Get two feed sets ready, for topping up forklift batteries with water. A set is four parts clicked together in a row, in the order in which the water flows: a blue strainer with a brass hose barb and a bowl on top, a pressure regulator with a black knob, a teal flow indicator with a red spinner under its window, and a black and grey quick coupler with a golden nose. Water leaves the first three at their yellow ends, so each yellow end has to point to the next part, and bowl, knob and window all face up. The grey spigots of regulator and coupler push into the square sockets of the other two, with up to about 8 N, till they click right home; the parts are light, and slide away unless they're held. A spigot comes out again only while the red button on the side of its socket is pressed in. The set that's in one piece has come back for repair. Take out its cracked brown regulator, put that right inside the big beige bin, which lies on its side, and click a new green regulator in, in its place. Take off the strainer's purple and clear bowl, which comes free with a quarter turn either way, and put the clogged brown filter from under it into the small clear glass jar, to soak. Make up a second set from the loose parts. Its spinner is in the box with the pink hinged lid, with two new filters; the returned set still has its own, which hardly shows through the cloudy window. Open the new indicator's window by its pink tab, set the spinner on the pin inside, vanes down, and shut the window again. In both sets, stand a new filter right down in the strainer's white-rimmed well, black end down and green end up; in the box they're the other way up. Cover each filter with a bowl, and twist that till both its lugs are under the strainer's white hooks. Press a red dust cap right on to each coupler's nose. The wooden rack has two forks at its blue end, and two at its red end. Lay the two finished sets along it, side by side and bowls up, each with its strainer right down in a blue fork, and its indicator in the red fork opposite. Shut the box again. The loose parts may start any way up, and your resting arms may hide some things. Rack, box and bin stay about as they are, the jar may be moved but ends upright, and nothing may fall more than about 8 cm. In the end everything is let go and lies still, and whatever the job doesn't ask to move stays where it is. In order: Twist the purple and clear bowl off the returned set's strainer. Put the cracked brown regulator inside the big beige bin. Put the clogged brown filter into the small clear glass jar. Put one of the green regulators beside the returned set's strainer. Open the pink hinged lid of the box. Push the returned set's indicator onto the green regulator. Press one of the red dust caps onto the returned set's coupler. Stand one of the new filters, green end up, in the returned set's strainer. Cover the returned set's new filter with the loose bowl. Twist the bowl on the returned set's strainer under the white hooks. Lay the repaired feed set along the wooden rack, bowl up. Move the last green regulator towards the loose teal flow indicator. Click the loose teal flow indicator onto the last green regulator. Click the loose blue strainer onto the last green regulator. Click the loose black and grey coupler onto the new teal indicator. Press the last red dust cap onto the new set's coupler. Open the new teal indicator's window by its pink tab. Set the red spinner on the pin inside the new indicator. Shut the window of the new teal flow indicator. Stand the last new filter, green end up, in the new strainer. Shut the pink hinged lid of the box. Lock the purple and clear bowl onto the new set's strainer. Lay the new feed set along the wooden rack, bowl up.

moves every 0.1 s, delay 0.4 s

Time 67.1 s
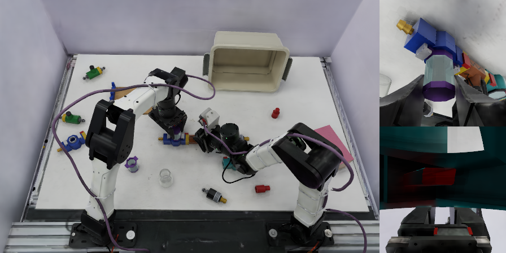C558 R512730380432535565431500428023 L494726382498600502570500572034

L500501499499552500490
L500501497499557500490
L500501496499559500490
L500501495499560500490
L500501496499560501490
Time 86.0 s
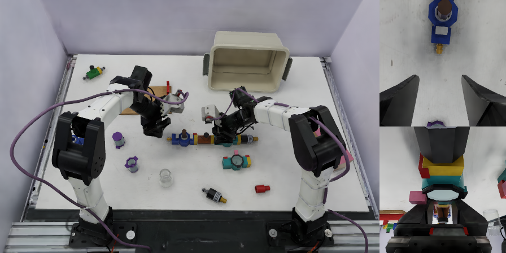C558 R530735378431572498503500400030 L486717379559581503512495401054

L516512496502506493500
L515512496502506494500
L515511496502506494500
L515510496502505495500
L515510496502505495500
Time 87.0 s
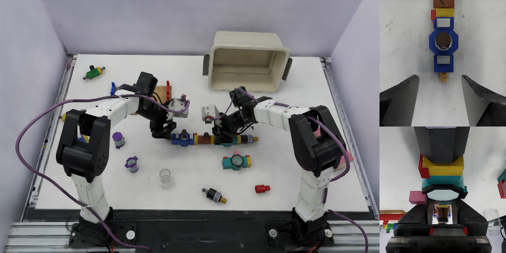C558 R530735378431572498503500400030 L495722380569572501502500400054

L509503494500504497500
L508502494500503497500
L506501497
L503500499
hold
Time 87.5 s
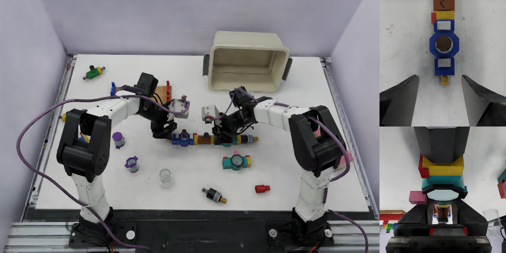C558 R530735378431572498503500400030 L496722380570571501501501400054

hold
hold
hold
L500509500
L500516500
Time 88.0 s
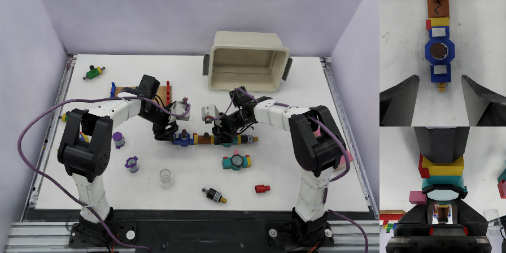C558 R530735378431572498503500400030 L497723379572569499498501400054

L500522500500500501500
L501520500
L501516501
L501512502
L500511503
L500512502
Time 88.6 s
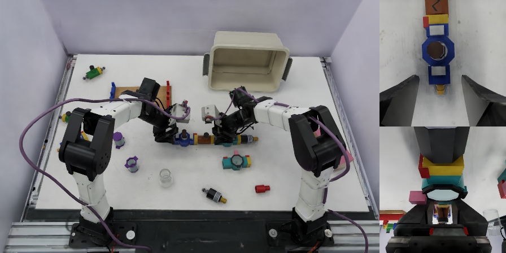C558 R530735378431572498503500400030 L497728378572569499498500400054

L499512502
L499512501
L499511501
L499509501
L499506500
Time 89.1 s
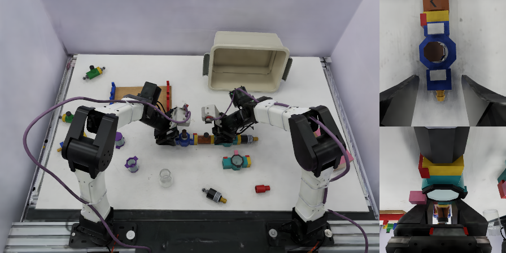C558 R530735378431572498503500400030 L498732379572569499498501400054

L499503500
L499503500
L499502500
L499502500
L498502500
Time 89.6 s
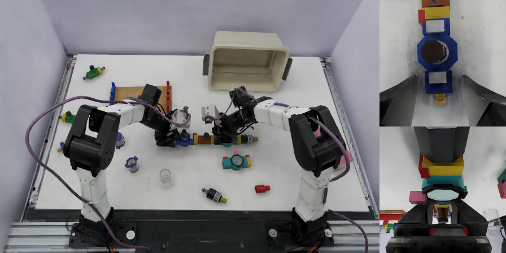C558 R530735378431572498503500400030 L498734379572569499498501400054

L498502500
L498502500
L498502500
L498502500
L498502500
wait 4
L499500501500500501460
L500500500500500501460
L500500500500500501460
L500499500500500500471
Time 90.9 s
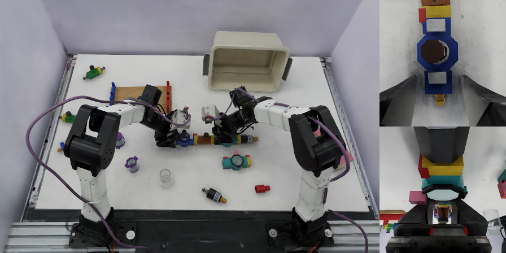C558 R530735379431572498503500400030 L498734379572569499498501400054

L500499500500500500471
L500499500500500500471
L497499500
L494499500
L491500500
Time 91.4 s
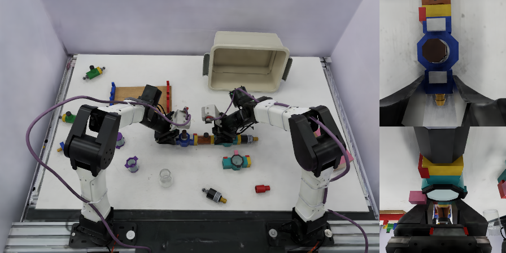C558 R530735379431572498503500400030 L498735379572570499498501400030

L489500500
L488500499
L487500498
L486500498
L485500498
L483500498
L481500498
L481500498
L483500498
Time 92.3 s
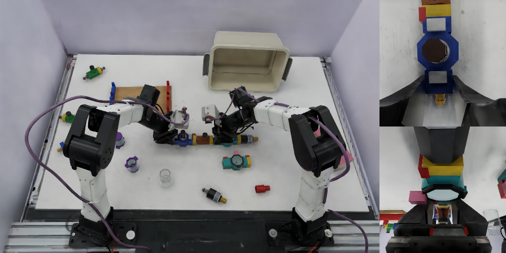C558 R530735379431572498503500400030 L496735379572569499497502400030

L483500497
L483500497
L481500497
L480500497
L480500497
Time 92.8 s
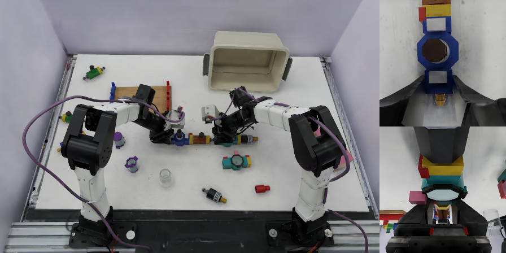C558 R530735379431572498503500400030 L493734379573569499497502400030

L482500497
L482500497
L481500497
L479500498500499503490
L478500498500499503490
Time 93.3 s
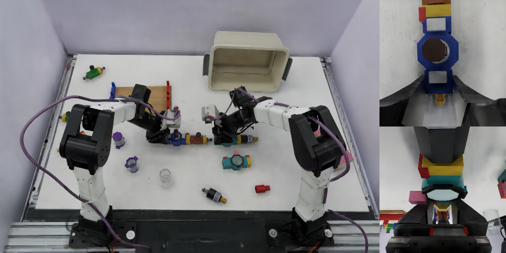C558 R530735379431572498503500400030 L490734379573568499497502400030

L479500498500499503490
L481500498500499503490
L480500498500499503490
L480500498500499503490
L478500498500499504490
